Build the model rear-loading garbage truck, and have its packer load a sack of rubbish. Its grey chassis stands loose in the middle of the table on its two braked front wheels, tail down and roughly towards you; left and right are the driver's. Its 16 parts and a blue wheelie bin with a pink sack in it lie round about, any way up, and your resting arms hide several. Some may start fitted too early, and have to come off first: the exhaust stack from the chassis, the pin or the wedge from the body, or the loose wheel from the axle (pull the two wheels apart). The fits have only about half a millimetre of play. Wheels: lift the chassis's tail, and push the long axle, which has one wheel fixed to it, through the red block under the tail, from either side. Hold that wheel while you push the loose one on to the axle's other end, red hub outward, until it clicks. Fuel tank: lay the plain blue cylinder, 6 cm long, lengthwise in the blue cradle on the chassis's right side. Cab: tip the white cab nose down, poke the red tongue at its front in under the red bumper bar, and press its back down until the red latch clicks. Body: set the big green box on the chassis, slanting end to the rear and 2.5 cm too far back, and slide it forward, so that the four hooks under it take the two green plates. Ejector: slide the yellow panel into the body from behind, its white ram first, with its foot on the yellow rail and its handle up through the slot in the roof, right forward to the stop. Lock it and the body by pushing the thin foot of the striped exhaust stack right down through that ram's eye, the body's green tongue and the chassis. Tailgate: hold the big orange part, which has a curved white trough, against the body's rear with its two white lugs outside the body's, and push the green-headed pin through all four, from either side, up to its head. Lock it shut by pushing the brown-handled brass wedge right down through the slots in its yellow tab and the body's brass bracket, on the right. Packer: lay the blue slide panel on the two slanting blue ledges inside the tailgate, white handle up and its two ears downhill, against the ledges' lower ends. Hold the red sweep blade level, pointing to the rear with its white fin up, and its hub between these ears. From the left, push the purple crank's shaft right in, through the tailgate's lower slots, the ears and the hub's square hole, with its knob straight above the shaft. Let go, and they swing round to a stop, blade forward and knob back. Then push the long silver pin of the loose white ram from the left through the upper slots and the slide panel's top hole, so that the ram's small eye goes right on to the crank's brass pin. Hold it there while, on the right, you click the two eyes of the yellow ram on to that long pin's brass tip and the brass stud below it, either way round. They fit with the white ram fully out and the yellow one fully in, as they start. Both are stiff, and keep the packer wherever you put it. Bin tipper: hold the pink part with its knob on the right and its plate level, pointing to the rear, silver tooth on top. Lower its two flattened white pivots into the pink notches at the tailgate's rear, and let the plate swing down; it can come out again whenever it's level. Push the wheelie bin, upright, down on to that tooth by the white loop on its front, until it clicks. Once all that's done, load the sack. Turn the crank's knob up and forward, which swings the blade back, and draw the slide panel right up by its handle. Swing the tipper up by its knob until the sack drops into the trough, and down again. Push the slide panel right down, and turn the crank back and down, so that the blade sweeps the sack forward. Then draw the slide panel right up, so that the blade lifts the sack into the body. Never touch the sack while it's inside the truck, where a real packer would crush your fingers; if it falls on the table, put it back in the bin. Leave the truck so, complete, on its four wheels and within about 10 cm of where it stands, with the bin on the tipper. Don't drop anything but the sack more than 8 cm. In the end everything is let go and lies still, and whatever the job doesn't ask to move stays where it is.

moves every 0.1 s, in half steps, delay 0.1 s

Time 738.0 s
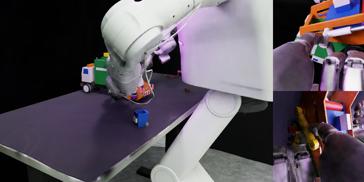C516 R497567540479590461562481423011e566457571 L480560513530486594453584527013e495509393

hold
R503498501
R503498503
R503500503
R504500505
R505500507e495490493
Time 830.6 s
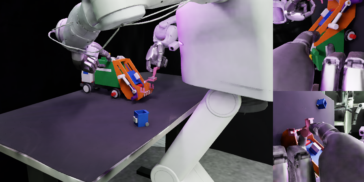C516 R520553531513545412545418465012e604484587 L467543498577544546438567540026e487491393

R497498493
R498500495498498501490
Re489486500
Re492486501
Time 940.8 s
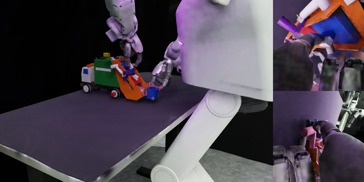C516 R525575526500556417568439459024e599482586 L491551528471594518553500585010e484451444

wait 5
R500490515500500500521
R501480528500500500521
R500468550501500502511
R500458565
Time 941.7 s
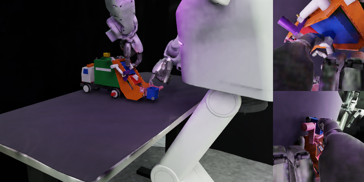C516 R525571532500556417568439460044e602479587 L491551528471594518553500585010e484451444

R489446575503500503500
R481438576506500504500
R452436554513500510500
R427438528520498515500
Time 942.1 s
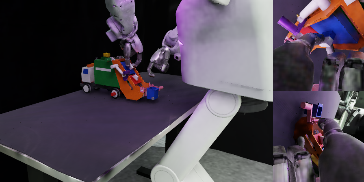C516 R520558546498560420571444457044e606473588 L491551528471594518553500585010e484451444

R417438515523496518500
R417438515523498518500
R417440515523498516500
R414440514523496518500
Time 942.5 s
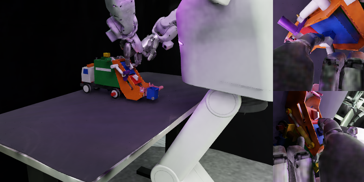C516 R503545550491572431577461450044e600468587 L491551528471594518553500585010e484451444

R413440512523496518500
R416440513523496518500
R416440513523496518500
R416440513523498516500
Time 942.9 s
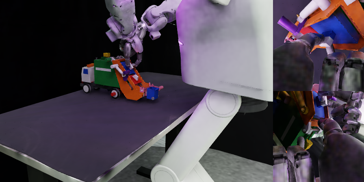C516 R484533553483581444583481447044e591464584 L491551528471594518553500585010e484451444

R442460506516498512500
R467480499510498507500
R474488501507500506500
R472488501507500506500
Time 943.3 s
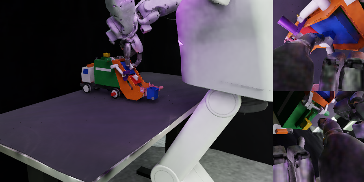C516 R475527554478585451584492447044e584461582 L490551528471594518553500585010e484451444

R474488501507500506500
R474488501507498506500
R477488502506498504500
R484492498
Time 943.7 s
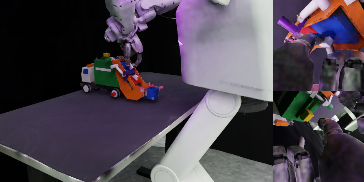C516 R469524554475586455585497447044e581461580 L490551528471594518553500585010e484451444

R491504495
R492514492
R492516492
R495514493503500501500
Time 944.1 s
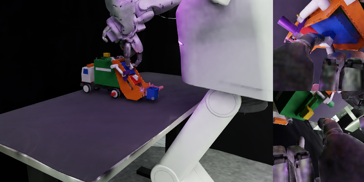C516 R468526553475586455585497448044e578461579 L490551528471594518553500585010e484451444

R495512493
R495512493
R496510495
R497510497
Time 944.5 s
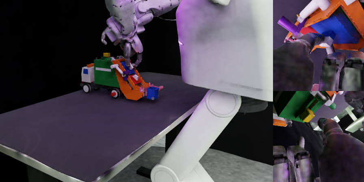C516 R467528552475586456585498448044e577462579 L490551528471594518553500585010e484451444

R497508497
R497508497
R497506497
R497506497
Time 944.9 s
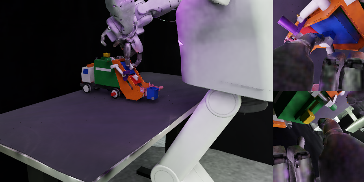C516 R466530551475586456585498448044e576463578 L490551528471594518553500585010e484451444

R497506497
R497506497
R497506497
R497506497
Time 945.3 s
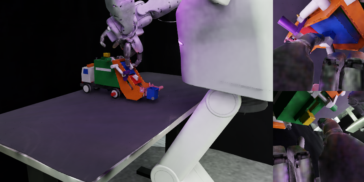C516 R466531550475586456585498448044e575464578 L490551528471594518553500585010e484451444

R497506499
R497506499
R497506497
R497508497
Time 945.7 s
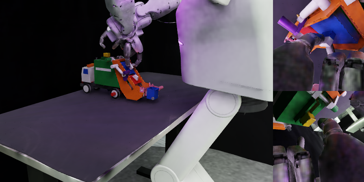C516 R465532550475586456585498448044e574464578 L490551528471594518553500585010e484451444

R497506499
hold
hold
hold
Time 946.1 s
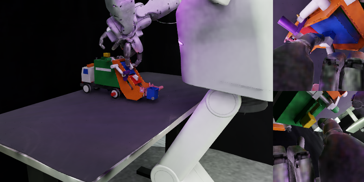C516 R465533549475586456585498448044e574465577 L490551528471594518553500585010e484451444

hold
R499502498
R498504496
R498506496
R498506496
R498504496
R498506496
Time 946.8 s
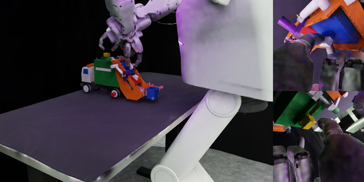C516 R464534549475586456585498448044e573465577 L490551528471594518553500585010e484451444

R498506496
R498506496
R497506497
R497506499
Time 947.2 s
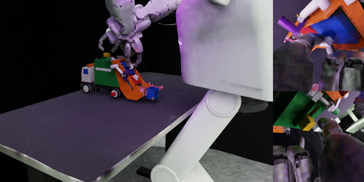C516 R464535548475586456585498448044e572466577 L490551528471594518553500585010e484451444

R499506498
R498506496
R498506496
R498506496
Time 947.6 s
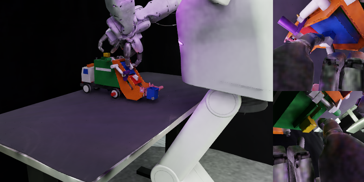C516 R464537547475586456585498448044e572466576 L490551528471594518553500585010e484451444

R498504496
R498504496
R498506496
R498508496
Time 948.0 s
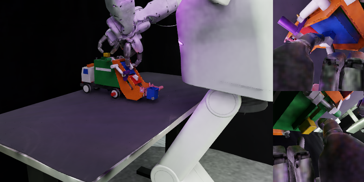C516 R463538547475586456585498448044e571467576 L490551528471594518553500585010e484451444

R497506497
R497504499
R499506498
R498506496
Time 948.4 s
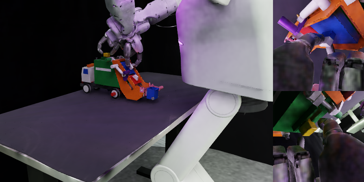C516 R463539546475586457585498447044e570468576 L490551528471594518553500585010e484451444

R498506496
R498506496
R498506496
hold
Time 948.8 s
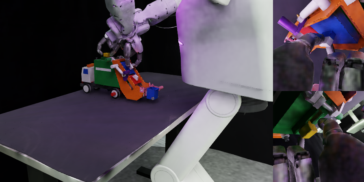C516 R462540546475586456585498448044e570468575 L490551528471594518553500585010e484451444

hold
hold
hold
R500500500501500502460
R500500500501500502460
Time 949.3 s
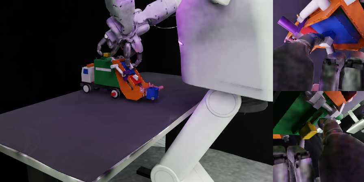C516 R462540545474586457585499448023e570468575 L490551528471594518553500585010e484451444

R500500500500500500479
R500500500500500500479
R500500500500500500479
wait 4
L503506497
L508510494
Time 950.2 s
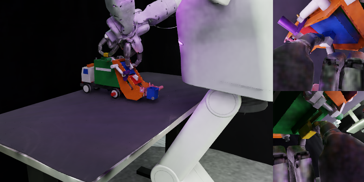C516 R462540546474586457585499448023e570468575 L491551528471594518553500585010e484451444

L510514493
L510516493
L510514493
L510514493
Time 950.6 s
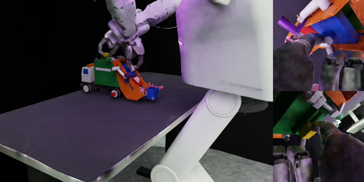C516 R462540546474586457585499448023e570468575 L492554527471594518553500585010e484452444

L511516491
L511516491
L507508495
L505508496
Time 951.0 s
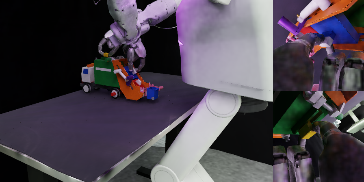C516 R462540545474586457585499448023e570468575 L494556526471594518553500585010e484453445

L507510495
L508510494
L507510495
L507510495
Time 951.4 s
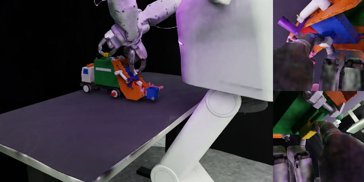C516 R462540545474586457585499448023e570468575 L495558525471594518553500585010e484453445

L507508495
L505506496
L505508496
L507508497
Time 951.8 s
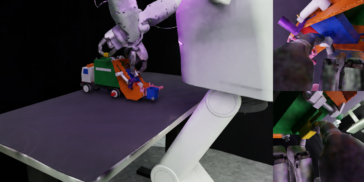C516 R462540545474586457585499448023e570468575 L496559525471594518553500585010e483454445

L507508495
L505508496
L505506496
L505506496
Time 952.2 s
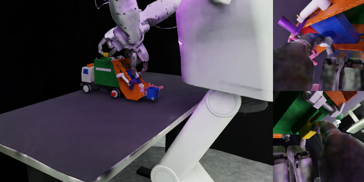C516 R462540545474586457585499448023e570468575 L497560524471594518553500585010e483454446

L505508496
L505508496e505496511
L505506498e505494511
L505506498
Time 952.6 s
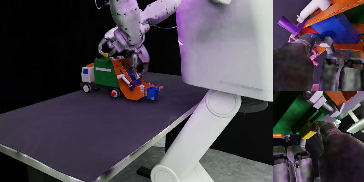C516 R462540545474586457585499448023e570468575 L498561524471594518553500585010e484454446

L505506496
L503504497
L500500500
hold
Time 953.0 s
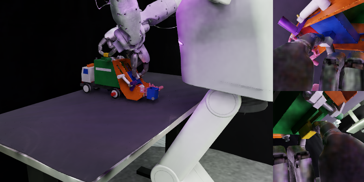C516 R462540545474586457585499448023e570468575 L498561524471594518553500585010e484454447

hold
hold
L500500500
L498496501
hold
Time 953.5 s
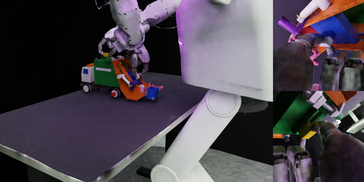C516 R462540545474586457585499448023e570468575 L498561524471594518553500585010e484454447

hold
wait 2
L500500500503500501516
L500500500503500501516
L500500500500500500511
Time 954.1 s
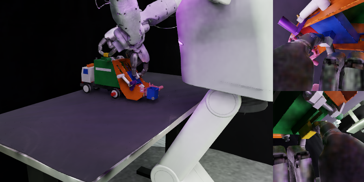C516 R462540545474586457585499448023e570468575 L497561524470594519553500585020e484454447

hold
hold
hold
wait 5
L505484498500500500514
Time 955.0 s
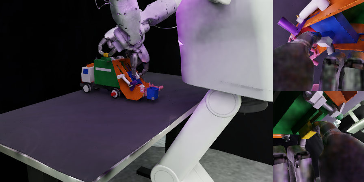C516 R462540546474586457585499448023e570468575 L497561524470594519553500585021e484453446

L510466493500500500514
L510458489500492491508
L511458486500486485500
L503476488501480478500
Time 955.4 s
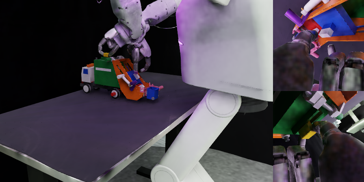C516 R462540546474586457585499448023e570468575 L500553522475595517548497588034e484451441

L498494490501476473500
L497502488500474471500
L497500488502476471500
L497500488502476471500
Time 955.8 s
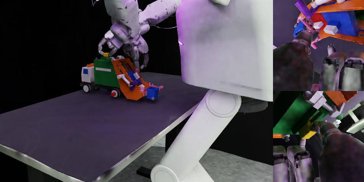C516 R462540545474586457585499448023e570468575 L500552519493599516530487595034e481453434

L498502490500474471500
L498502490500476471500
L497502488500476471500
L497502488500474471500
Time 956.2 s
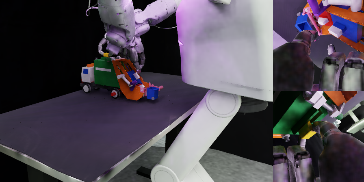C516 R462540545474586457585499448023e570468575 L499553517511598516508483598034e479458427

L498502490502474471500
L498500490503476472500
L497502488501476473500
L499502487500474471500
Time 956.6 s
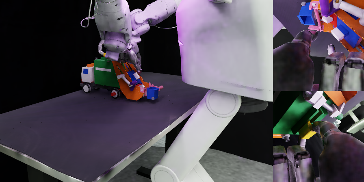C516 R462540545474586457585499448023e570468575 L499553515528594521486482597034e479463421

L499502487500474471500
L498502490500474471500
L498500490500474471500
L499500487501474473500
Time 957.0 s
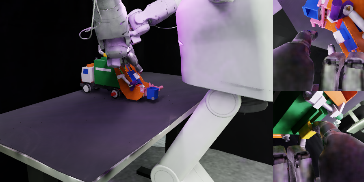C516 R462540545474586457585499448023e570468575 L498553513543586529464487592034e479468414

L499502487501474473500
L497502488501474473500
L498502490501474473500
L500502489501474473500
